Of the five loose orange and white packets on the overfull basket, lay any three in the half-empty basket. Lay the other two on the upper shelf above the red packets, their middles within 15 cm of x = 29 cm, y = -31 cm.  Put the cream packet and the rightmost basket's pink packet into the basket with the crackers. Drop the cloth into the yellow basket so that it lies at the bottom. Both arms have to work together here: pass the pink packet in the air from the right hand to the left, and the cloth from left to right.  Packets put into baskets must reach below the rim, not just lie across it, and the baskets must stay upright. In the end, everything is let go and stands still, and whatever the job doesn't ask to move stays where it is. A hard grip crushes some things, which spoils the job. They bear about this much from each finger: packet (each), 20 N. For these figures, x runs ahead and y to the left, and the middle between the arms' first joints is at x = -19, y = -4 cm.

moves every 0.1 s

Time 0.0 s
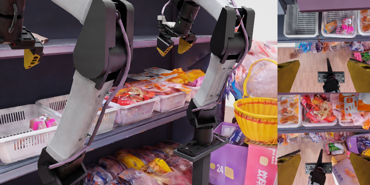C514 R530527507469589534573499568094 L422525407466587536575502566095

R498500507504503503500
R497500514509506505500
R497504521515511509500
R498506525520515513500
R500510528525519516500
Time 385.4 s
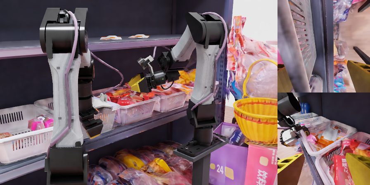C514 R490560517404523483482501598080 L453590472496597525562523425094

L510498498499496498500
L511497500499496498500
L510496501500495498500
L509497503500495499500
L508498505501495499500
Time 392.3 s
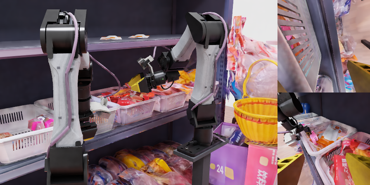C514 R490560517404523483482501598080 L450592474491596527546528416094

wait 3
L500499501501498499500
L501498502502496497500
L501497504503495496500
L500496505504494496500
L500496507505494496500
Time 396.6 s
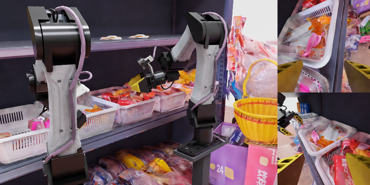C514 R490560517404523483482501598080 L443573468521558578577539450081

L486473492515495457500
L484476492514495458500
L488484492511496464500
L491487493510497469500
L497492494507499478500
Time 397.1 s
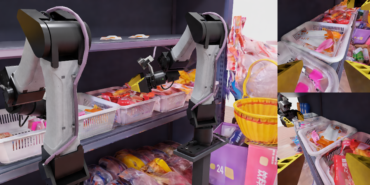C514 R490560517404523483482501598080 L432567465529534589594507467081

L499497494504499485500
L504499495502501491500
L506501495502502495500
L508503496501502497500
L507504496500502498500
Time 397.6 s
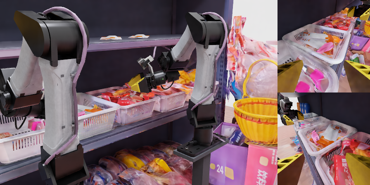C514 R490560517404523483482501598080 L430566465530529591595499468081

L507504496
L507504496
L507504496
L505502497
L503499499
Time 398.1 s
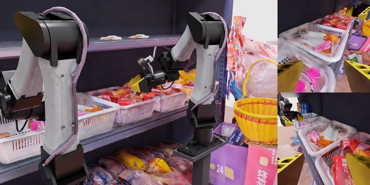C514 R490560517404523483482501598080 L432567464532529590594497467081

L501498500
L500498500
L500498500
L500498500
L500498500
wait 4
R496499502501501500495
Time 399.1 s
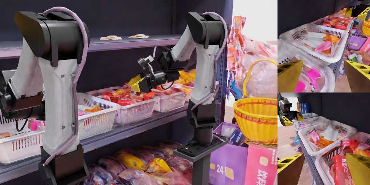C514 R490559517404523483482501598079 L432567464532529590594498467081

R492498503501502501495
R484498502502503501494
R477498499502503501494
R464496494503503501494
R455494492504504502494
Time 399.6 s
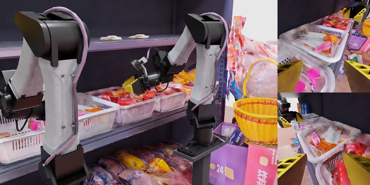C514 R482561514404523481481502598068 L432567464532529590594498467081

R445497485503504501494
R440500483502505501494
R440509483501505497494
R443517484500505494494
R447519488502505490495
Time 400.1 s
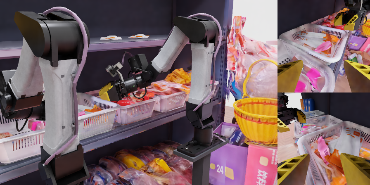C514 R460566500407528475475504597058 L432567464532529590594498467081

R447515492504504489500
R449515492506504487500
R453520490505503484500
R466526492505503481500
R477529495506503478500
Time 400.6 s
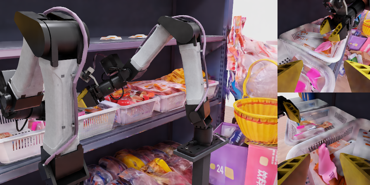C514 R441571492414544474473504596056 L432567464532529590594498467081

R487529500508503477500
R491528501508502477500
R492521502507501483500
R491515502506501488500
R495510503505501493500
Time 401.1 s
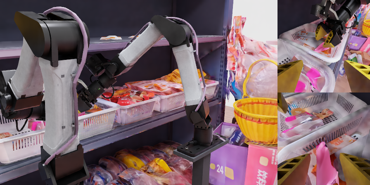C514 R436577491425562477474504596056 L432567464532529590594498467081

R496506503504501496500
R497504503503501498500
R496502504503501499500
R495501504
R495500504503500500500
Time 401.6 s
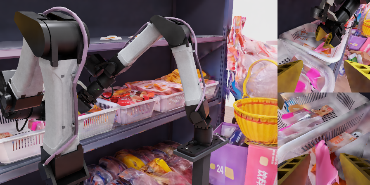C514 R436578491427564479474503597056 L432567464532529590594498467081

R496500503
R497501501
hold
hold
hold
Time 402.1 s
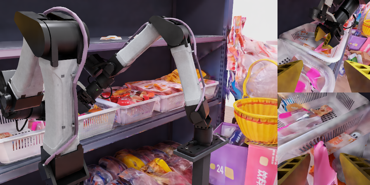C514 R436578492427565480474501597056 L432567464532529590594498467081

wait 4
R501502500500500499500
R501505500501501497500
R502508500501501496500
R502511499501500494500
R502512498501500494500
R502510498501500495500
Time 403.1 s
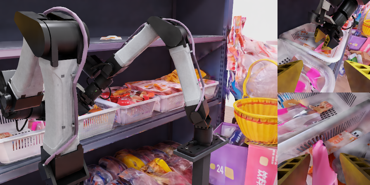C514 R435581491430568481475501597056 L432567464532529590594498467081

R503509498501500495500
R503509499501500495500
R503510500501500494500
R503511499501500494500
R502509500501500495500
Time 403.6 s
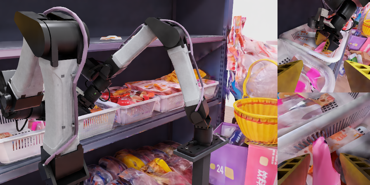C514 R436584491433572481474502597056 L432567464532529590594498467081

R500500500500500500500
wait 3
R500500500
R500501500
R501503500
R501504500
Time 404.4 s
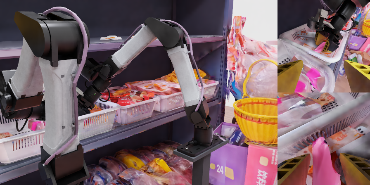C514 R436584491433572481474501597056 L432567464532529590594498467081

R502506499
R503509498500500499500
R504509497
R505510497
R505510497
R505510497
R505510497
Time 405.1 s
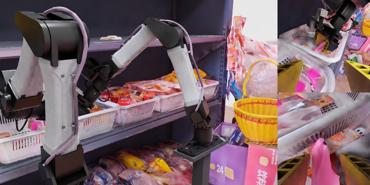C514 R435584491433572482474501597056 L432567464532529590594498467081

R505509497
R504508498
R503506499
R502505500
R502504500
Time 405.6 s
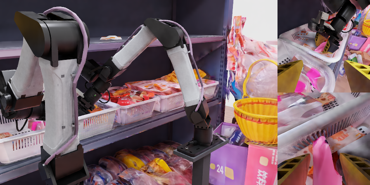C514 R436586490433572481474501597056 L432567464532529590594498467081

R502503500
R502503500
R502502500
R502502500
R502502500
R502502500
R502502500
R502502499
R502502500
R502502500
R502502499
R502502499
R502502499
R502501499
R502501499
R501501499499500499495
R501502499499500499495
R501502500499500499495
R500502500500500499495
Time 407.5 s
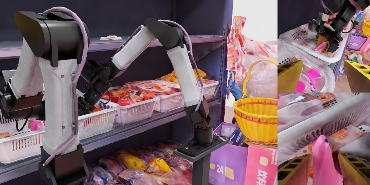C514 R436586490434573481474501597050 L432567464532529590594498467081

hold
hold
R499500500500500500495
R499500500500500500495
R499500500500500500495
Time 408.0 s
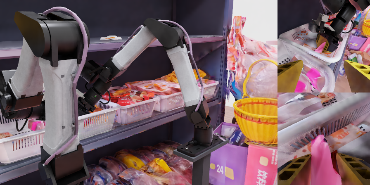C514 R436587491434573482474501597043 L432567464532529590594498467081

R499500499499500500495
R499499499499500501495
R499499499499500501495
R499499499499500501495
R499499499499500501495
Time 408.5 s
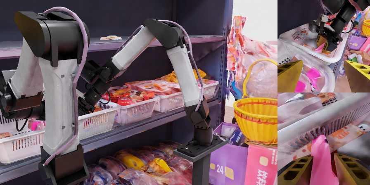C514 R436587491434573482475501597035 L432567464532529590594498467081

R499499499499500501495
R499499499499500501495
R499499499499500501495
hold
hold
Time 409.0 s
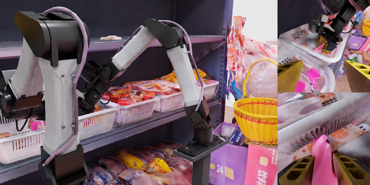C514 R436587491434573482475501597030 L432567464532529590594498467081

hold
hold
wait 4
R499499500500499500495
R500499500500499500507
hold
